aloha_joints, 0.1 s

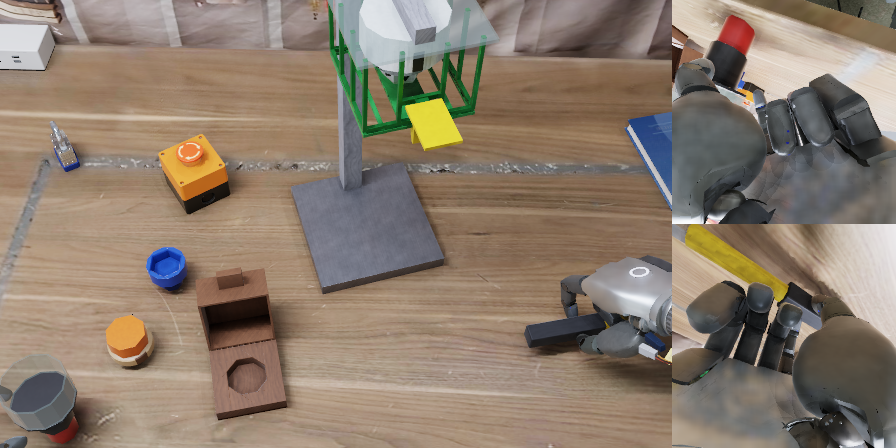R joints -15 -84 -79 -112 -20 0 -4, 493 -252 45, 10 16 -98, -98 -13 -12, 17, tips -44 -147 236, -46 -177 238, -11 -127 172, 11 -127 167, 23 -134 140. L joints 104 31 -24 -92 10 -36 2, 323 398 66, 38 -60 -70, 84 54 -1, 51, tips -78 135 221, -77 198 222, -32 148 127, -13 150 125, 2 166 111. Camera -5 -6 892, 60 6 -80, 7 -100 -2
[1.813, 0.543, -0.422, -1.598, 0.168, -0.627, 0.026, 0.54, -0.078, 0.135, 0.221, -0.077, 0.198, 0.222, -0.032, 0.148, 0.127, -0.013, 0.150, 0.125, 0.002, 0.166, 0.111, -0.265, -1.463, -1.372, -1.947, -0.352, 0.007, -0.068, 0.17, -0.044, -0.147, 0.236, -0.046, -0.177, 0.238, -0.011, -0.127, 0.172, 0.011, -0.127, 0.167, 0.023, -0.134, 0.140]

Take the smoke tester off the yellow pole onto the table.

[1.813, 0.543, -0.422, -1.598, 0.168, -0.627, 0.026, 0.58, -0.078, 0.135, 0.221, -0.077, 0.198, 0.222, -0.032, 0.148, 0.128, -0.013, 0.150, 0.125, 0.002, 0.166, 0.111, -0.272, -1.458, -1.376, -1.932, -0.346, 0.015, -0.082, 0.00, -0.044, -0.147, 0.236, -0.046, -0.177, 0.238, -0.011, -0.127, 0.172, 0.011, -0.127, 0.167, 0.023, -0.134, 0.139]
